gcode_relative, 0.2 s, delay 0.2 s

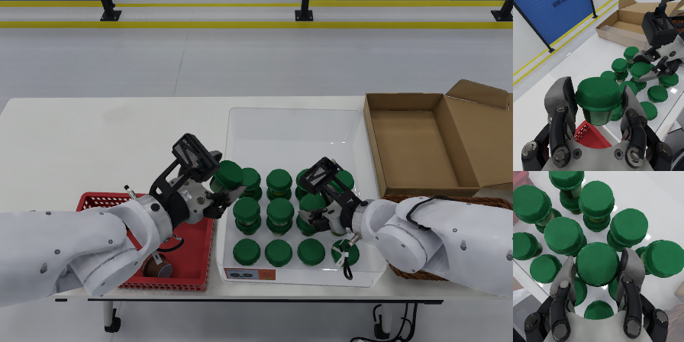R 533 -85 110, 56 52 -64, 69 -73 1, 61. L 514 77 249, 69 -67 -26, -72 -66 -23, 63. Camera 153 18 773, 57 2 -82, 1 -100 -2

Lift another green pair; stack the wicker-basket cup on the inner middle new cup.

T1 G91 G1 X0.3 Y0.0 Z-5.8 A0.0 B0.0 C0.0 S49.6
T2 G91 G1 X0.0 Y0.0 Z0.0 A0.0 B0.0 C0.0 S52.9
